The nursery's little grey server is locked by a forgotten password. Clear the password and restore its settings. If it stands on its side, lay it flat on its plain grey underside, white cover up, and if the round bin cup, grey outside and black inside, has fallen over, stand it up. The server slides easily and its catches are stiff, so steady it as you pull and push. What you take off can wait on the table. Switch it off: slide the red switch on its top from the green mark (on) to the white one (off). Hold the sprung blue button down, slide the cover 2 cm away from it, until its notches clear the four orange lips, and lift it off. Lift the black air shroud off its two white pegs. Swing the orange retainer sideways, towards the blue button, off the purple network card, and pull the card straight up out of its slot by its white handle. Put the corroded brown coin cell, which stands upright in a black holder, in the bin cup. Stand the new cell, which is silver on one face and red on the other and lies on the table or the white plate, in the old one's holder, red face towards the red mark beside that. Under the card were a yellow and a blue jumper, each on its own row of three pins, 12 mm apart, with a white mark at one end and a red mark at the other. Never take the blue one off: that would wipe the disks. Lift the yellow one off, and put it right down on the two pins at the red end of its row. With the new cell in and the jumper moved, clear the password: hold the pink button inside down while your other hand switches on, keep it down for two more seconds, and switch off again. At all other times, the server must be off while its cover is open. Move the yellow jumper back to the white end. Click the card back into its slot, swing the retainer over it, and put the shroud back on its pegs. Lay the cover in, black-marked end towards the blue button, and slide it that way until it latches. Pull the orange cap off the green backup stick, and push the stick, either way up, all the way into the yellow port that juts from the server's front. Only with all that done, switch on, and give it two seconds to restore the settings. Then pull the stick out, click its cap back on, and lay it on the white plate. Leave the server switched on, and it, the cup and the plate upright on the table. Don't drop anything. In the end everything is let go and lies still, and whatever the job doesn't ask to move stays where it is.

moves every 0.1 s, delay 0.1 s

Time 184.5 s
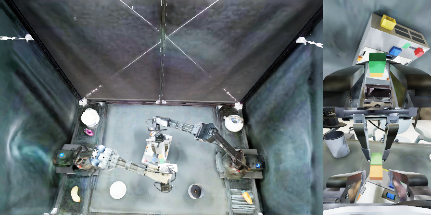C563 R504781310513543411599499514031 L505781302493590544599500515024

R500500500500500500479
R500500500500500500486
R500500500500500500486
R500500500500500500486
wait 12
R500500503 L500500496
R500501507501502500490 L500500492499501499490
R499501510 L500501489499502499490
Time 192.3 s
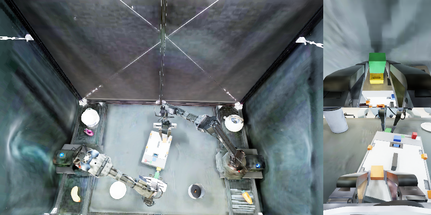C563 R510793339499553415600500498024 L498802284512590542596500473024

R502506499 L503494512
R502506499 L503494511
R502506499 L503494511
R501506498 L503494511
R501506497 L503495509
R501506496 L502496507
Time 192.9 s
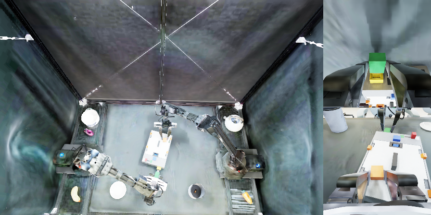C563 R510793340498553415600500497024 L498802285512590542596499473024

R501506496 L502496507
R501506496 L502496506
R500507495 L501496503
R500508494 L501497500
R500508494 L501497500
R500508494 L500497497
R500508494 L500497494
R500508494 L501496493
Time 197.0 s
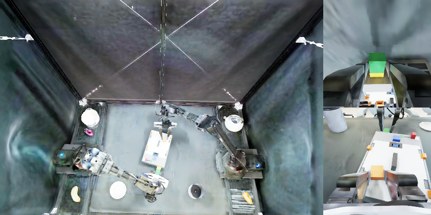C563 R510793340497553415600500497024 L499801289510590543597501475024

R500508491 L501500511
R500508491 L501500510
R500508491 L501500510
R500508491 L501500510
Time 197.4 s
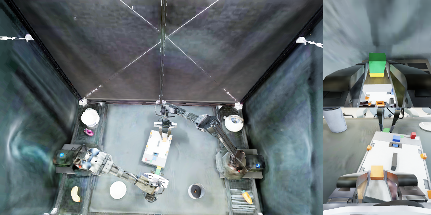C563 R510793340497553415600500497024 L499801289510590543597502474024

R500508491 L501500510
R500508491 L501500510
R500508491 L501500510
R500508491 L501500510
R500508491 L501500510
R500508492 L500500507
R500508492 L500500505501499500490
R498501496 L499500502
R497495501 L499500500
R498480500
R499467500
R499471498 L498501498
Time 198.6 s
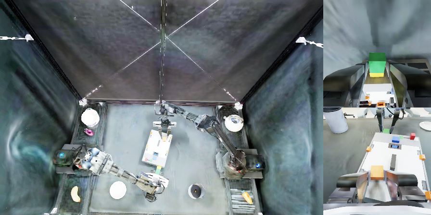C563 R510790340500553415600497498024 L499801290510590543597502474024

R492466493501501502490 L498501498
R487464488501504502490 L499500498
R477470480501507503490 L499500498
R468480473501509503490 L499500497
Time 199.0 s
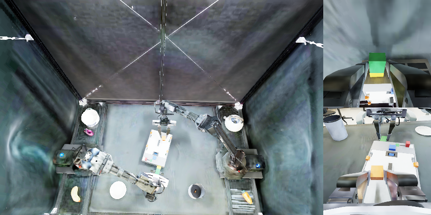C563 R506782339495553415600498492024 L499801290509590544597502475024

R465488469501510502490 L499500497
R475491474500507501490 L499500498
R476491475500507501490 L500500497
R472491475500510501490 L500500497
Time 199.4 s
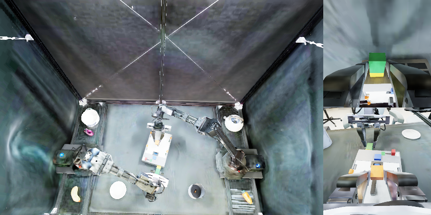C563 R496782330486554417598498482024 L499801290509589544597502475024

R468491471500511501490 L500500497
R476491474500508501490
R475492474500508502490
R472493474500510502490
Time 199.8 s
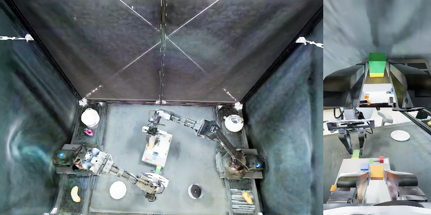C563 R486782323476554419596498470024 L499801290509589544597502475024

R468494471499511502490
R476492475499507502490
R477497476499507501490
R475504476500509501490
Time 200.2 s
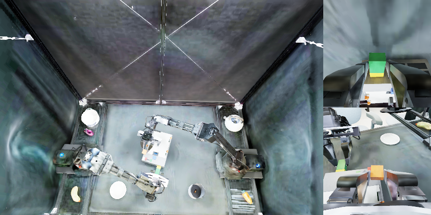C563 R477783315467554422592499460024 L499801290509589544597502475024

R470510474500511501490
R479510477499507500490
R486515480498504499490
R489518486498504499490
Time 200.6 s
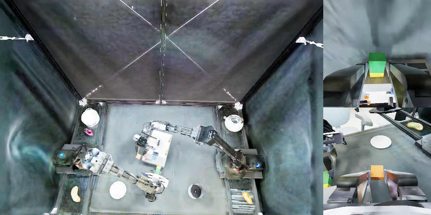C563 R469786309459554426588501452024 L499801290509589544597502475024

R494518492499504499490
R500515493
R507510492
R512506491
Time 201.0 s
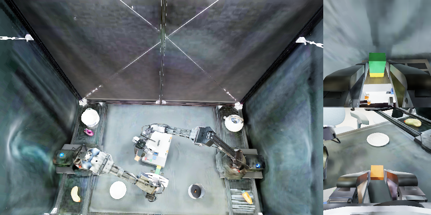C563 R468792308457554428586500449024 L499801290509589544597502475024

R509500492
R509493492
R510493493
R511493493
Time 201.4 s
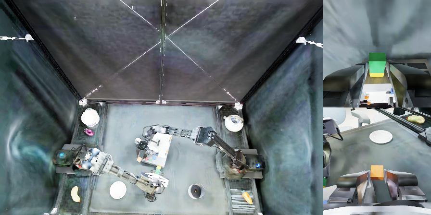C563 R471793307457554427586499448024 L499801290509589544597502475024

R508494494
R507493494
R507492494
R509494494
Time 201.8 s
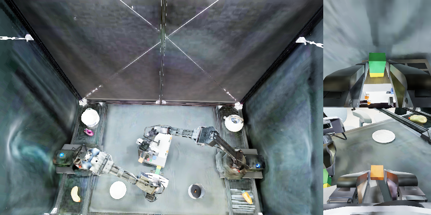C563 R473793306457554427586499448024 L499801290509589544597502475024

R509493494
R506493495
R504494496 L499500503
R503494495 L499500504
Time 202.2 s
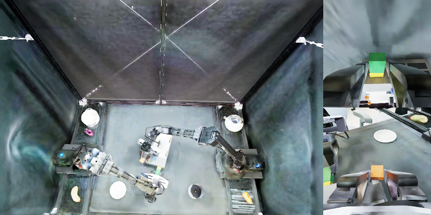C563 R475793306457554428586499448024 L499801289510590543597502474024

R503494495 L499500504
R503494495 L499500503
R503493495 L499500503
R502494495 L499500503
R502496495 L499500503
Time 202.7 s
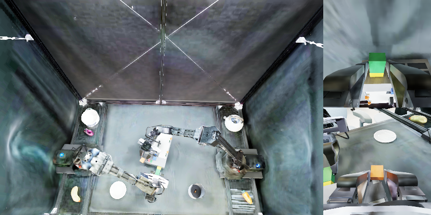C563 R475792306456554428585500448024 L499801289510590543597502474024

R501498495 L499500502
R501499495 L499500502
R501499495 L499500502
R500499495 L499500503
R500500494 L500500502
R500500495
R500500495
R500500495
R500500495
R500500495
R500500496
R500500495
R500500496
R495492498
R490485499
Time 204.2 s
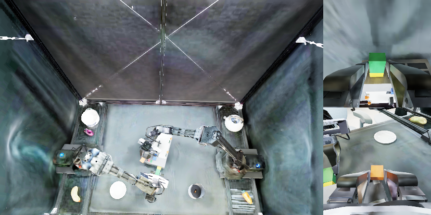C563 R476791306457554428586499448024 L499801289510590543597502475024

R491474500
R493468513501500501490
R507474529501498502490
R517481541501495503490
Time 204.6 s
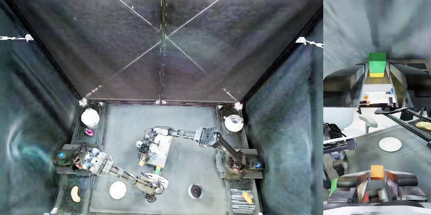C563 R476784301463553424589497455024 L499801289509590544597503475024

R520488546501495503490
R523492548502494502490
R525494546502492502490
R527495545501491502490
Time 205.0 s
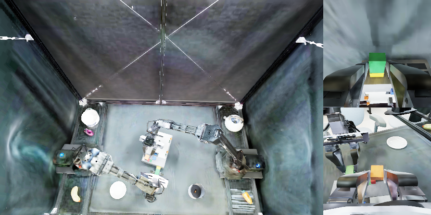C563 R485781311473553420594497467024 L499801289509590544597503475024

R528498546501492502490
R529503546501492501490
R529505546501492500490
R529510545501492500490
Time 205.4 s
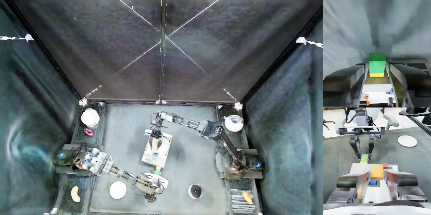C563 R496779321485553417598499481024 L499801289509590544597502475024

R530515544500492500490
R529518543500493499490
R526522540500494499490
R522524535501495499490
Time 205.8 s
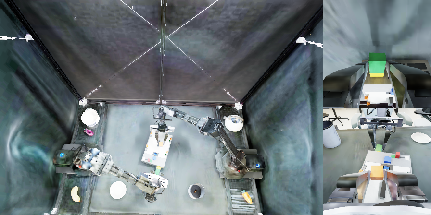C563 R506782331496553415600499495024 L499801290509590544597502475024

R519523531501497499490
R514518526501499500490
R508517522
R504516518
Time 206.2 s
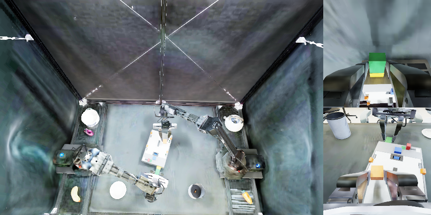C563 R511786336501554416600499501024 L499801290509590544597502475024

R503517516
R502518515500503500490
R502518515500503499490
R502519515500504499490
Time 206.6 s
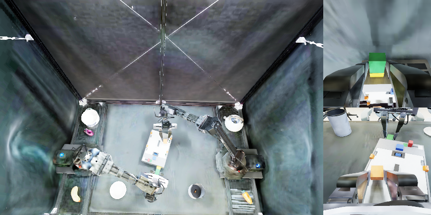C563 R511789336502553415600499502024 L499801290509590544597502475024

R501515515500504500490
R501515516501504500490
R502515518501504500490
R502515519501504500490
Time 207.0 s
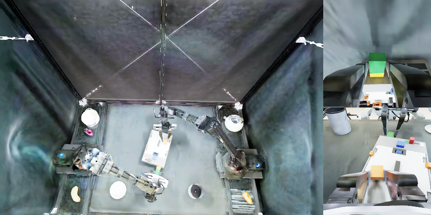C563 R511792336502553415600499502024 L499801290509590544597502475024

R501514519500504500490
R501511517500504500490
R502509516500504500490
R502509515501503500490
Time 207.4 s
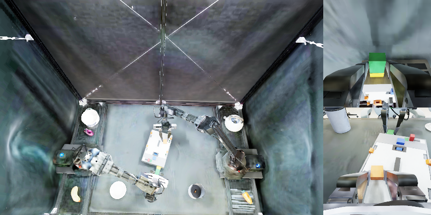C563 R511793337502553415600499502024 L499801290509590544597502475024

R502509515501503500490
R502509515500504500490
R503508514500504499490
R503507511
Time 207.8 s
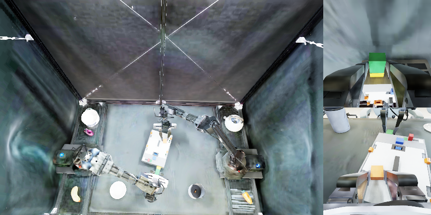C563 R511793338500552415600500500024 L499801290509590544597502475024

R503507509
R502507507
R502507507
R502507507
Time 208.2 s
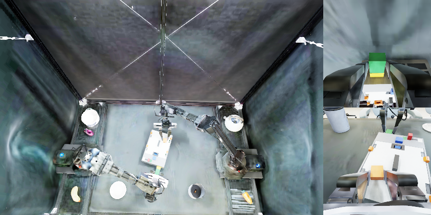C563 R511793339500552415600500500024 L499801290509590544597502475024

R503507507 L498500494
R503507507 L496500488
R503507507 L495500484
R503507507 L494501481
R502507506 L495501478
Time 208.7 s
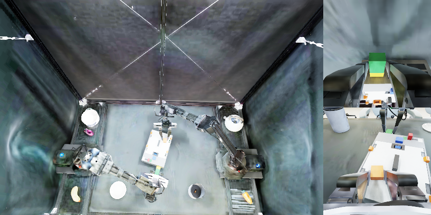C563 R511793339500552415600500500024 L498800290509589544597502477024

R503507506 L495501478500503501490
R503507506 L495502475500504501490
R503507506 L495501472499504500490
R503507506 L494501470499504500490
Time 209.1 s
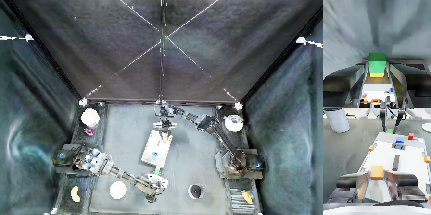C563 R511793339500552415600500500024 L498800289508589545598503479024

R503507506 L494501469499504500490
R503507506 L495501475499504500490
R503507506 L497503487
R503507506 L498503493
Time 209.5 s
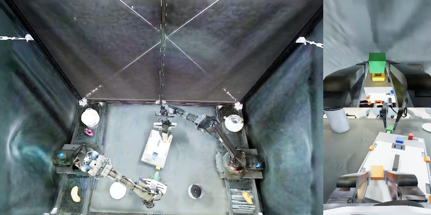C563 R511793339500552415600500500024 L497800282510589544597502475024

R503507505 L498503494
R503507506 L498503494
R503507506 L498503494
R503507506 L498503495
R503507506 L498503496
R503507506 L499502496
